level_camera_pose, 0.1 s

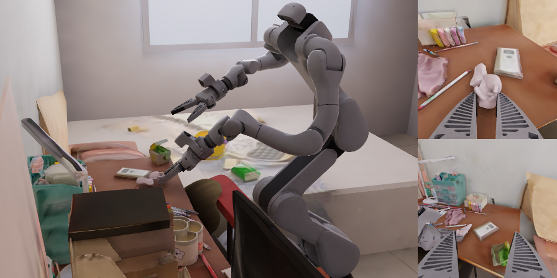R -118 617 1979, -75 41 -52, -57 0 82, 119. L -182 810 1761, -75 66 7, 9 0 100, 41. Camera 835, 0 34 94, 100 0 0
R471654745425541448443500582119 L455703690425566507509500600041

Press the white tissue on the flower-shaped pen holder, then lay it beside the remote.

R470654746425541448443500582120 L455702690425566507509500600039
